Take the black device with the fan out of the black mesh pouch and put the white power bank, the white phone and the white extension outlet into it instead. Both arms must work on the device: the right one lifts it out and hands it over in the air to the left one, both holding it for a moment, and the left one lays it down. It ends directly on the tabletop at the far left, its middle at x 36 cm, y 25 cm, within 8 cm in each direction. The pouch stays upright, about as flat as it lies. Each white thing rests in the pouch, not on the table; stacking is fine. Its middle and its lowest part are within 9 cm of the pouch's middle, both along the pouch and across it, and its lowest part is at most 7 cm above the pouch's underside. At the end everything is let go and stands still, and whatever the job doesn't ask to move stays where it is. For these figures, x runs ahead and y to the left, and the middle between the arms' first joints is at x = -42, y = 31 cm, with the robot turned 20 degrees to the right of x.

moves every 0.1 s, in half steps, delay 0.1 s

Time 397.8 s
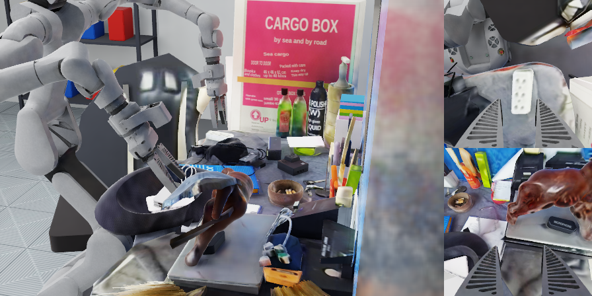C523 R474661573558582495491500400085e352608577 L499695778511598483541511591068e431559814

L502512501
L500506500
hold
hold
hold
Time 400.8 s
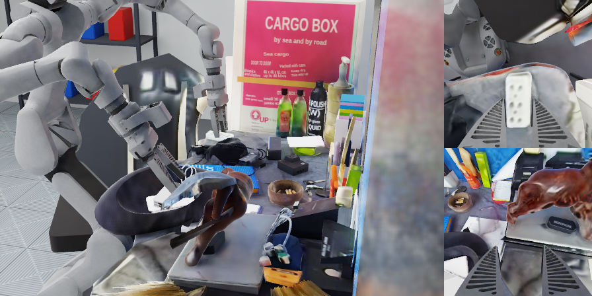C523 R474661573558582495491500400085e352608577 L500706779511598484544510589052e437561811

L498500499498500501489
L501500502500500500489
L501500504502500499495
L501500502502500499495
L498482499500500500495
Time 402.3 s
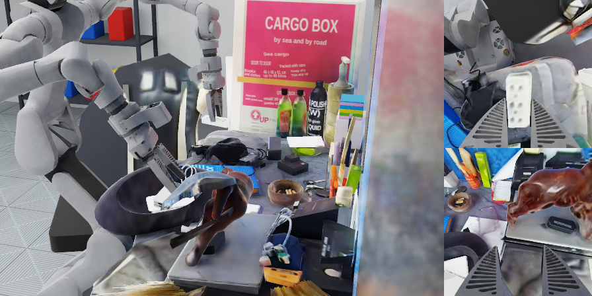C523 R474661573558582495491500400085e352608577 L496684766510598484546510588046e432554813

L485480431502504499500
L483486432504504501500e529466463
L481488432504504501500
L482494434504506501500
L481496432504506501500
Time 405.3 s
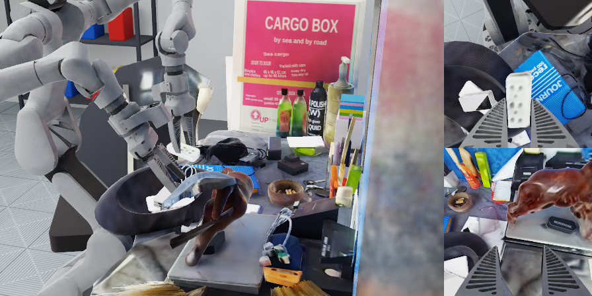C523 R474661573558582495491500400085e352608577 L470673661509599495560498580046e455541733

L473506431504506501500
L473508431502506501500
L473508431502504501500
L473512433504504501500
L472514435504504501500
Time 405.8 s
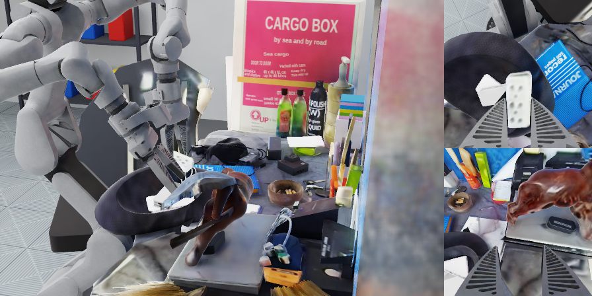C523 R474661573558582495491500400085e352608577 L466674644509600498563496578046e450548717

L472518443
L474520451502504501500
L478520465
L479520470
L486520479
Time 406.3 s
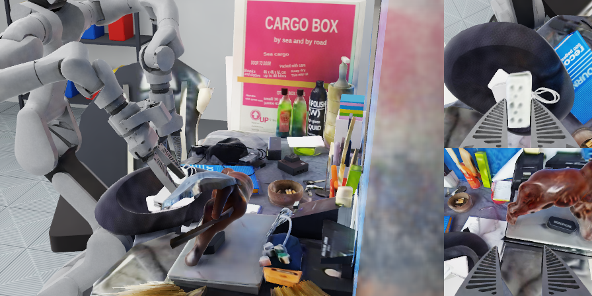C523 R474661573558582495491500400085e352608577 L462677632509600499564495577046e443556705

L487522483
L491522490
L495522495
L498524499
L496526499
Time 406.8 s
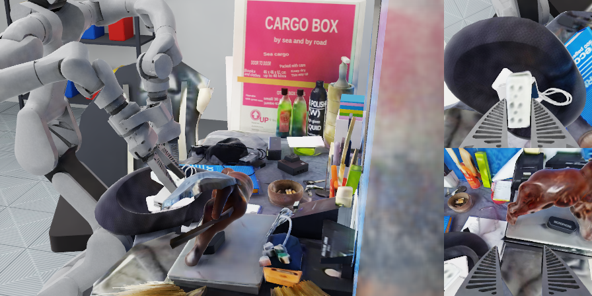C523 R474661573558582495491500400085e352608577 L461682628509600499564495577046e440562700

L496522501
L496518501
L498516501
L499514498
L499514498
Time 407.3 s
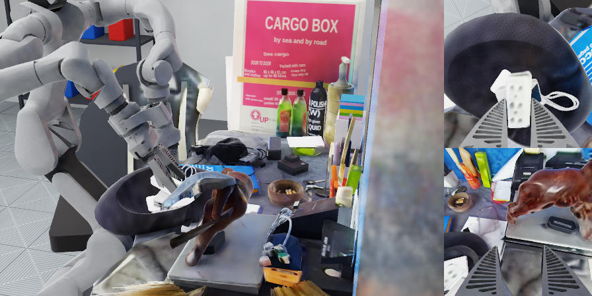C523 R474661573558582495491500400085e352608577 L460686628508600499564495576046e440564699

L498514501
L498512501
L498506501
hold
Le504510501
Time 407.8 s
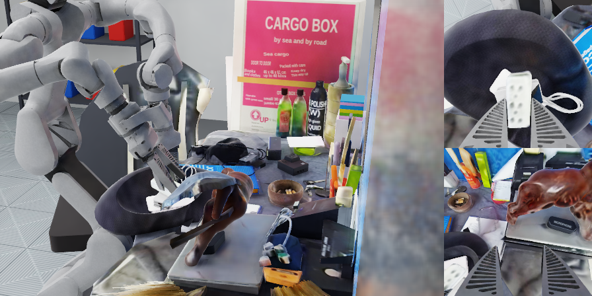C523 R474661573558582495491500400085e352608577 L460688628508600499564495576046e440566699

Le504510501
L499504502
hold
hold
hold
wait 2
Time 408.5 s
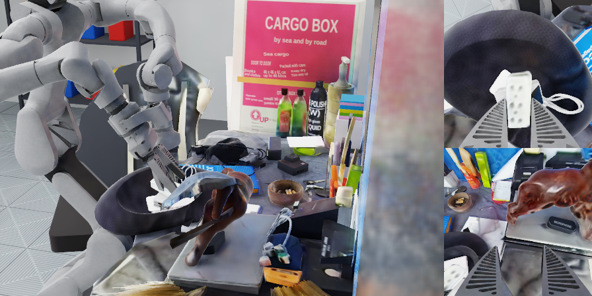C523 R474661573558582495491500400085e352608577 L460689628508600500564495576046e440566699

hold
L500500500500502500523
L500500500500502500523
L499500498501502502516
hold
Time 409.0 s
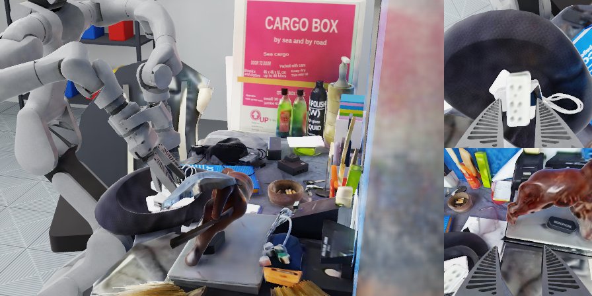C523 R474661573558582495491500400085e352608577 L460689628509600500565495576067e440567699

hold
hold
hold
L500480500
L500462500
L505442503
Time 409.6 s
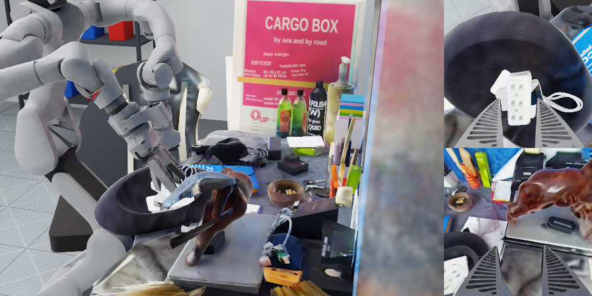C523 R474661573558582495491500400085e352608577 L460687628508600500565495575068e440566699

L510432506
L517428510
L520428513
L523428516
L525428516
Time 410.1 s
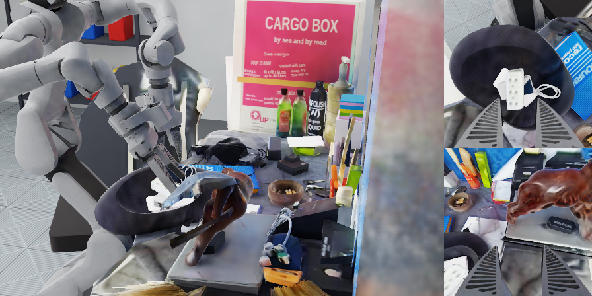C523 R474661573558582495491500400085e352608577 L462671630508600500565495575068e441557703

L517456510e493468506
L509484504e491482498
L504494499
L501496498
hold
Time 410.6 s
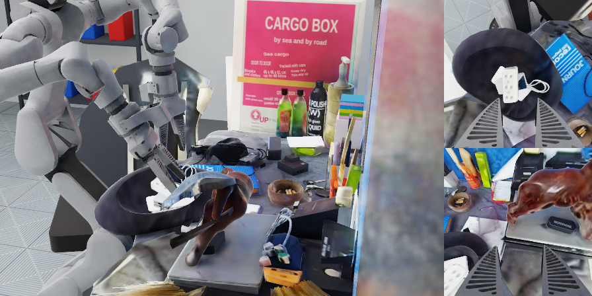C523 R474661573558582495491500400085e352608577 L464664632508600500565495575068e441552704

hold
hold
hold
hold
hold
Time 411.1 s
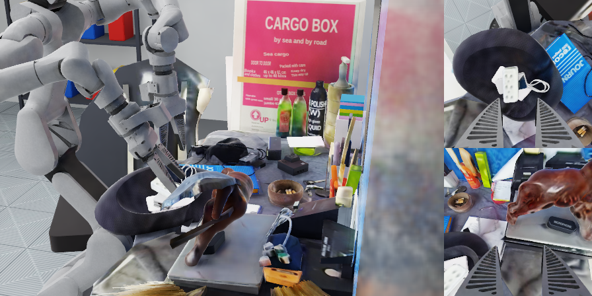C523 R474661573558582495491500400085e352608577 L464664631508600500565495576068e441552704

hold
hold
hold
hold
hold
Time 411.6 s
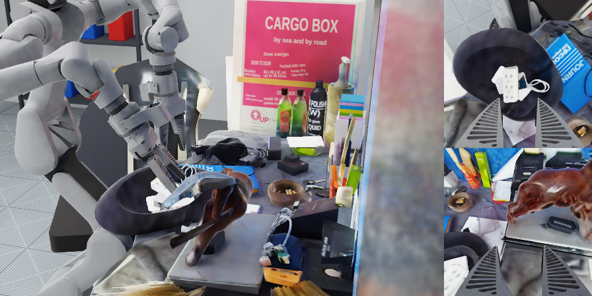C523 R474661573558582495491500400085e352608577 L464664631508600500565495576068e441552704

hold
hold
hold
hold
hold
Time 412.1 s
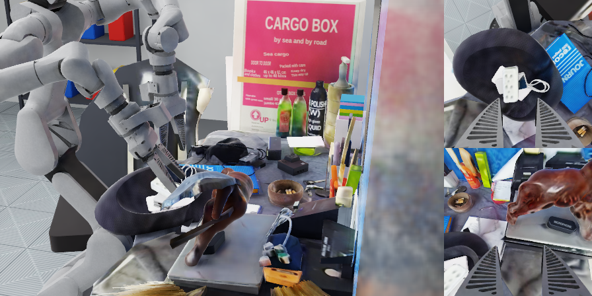C523 R474661573558582495491500400085e352608577 L464664631508600500565495576068e441552704

done
